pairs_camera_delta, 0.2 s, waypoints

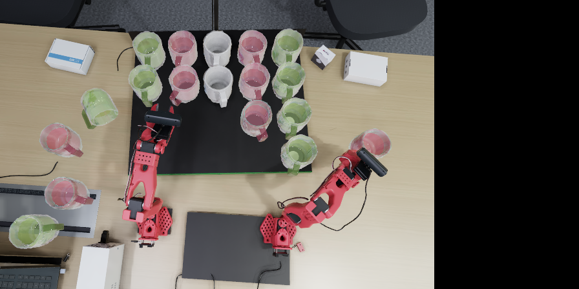R 433 36 858, 58 -31 75, -64 -75 18, 12. L -146 -101 788, 14 -68 72, 98 17 -3, 35. Camera 919, 0 -25 -97

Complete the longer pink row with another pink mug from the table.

R: position x=+0 y=-3 z=-24 grip=-12 | L: position x=-2 y=+0 z=-1 rotation rx=+0.3 ry=+0.1 rz=+0.0 grip=+1
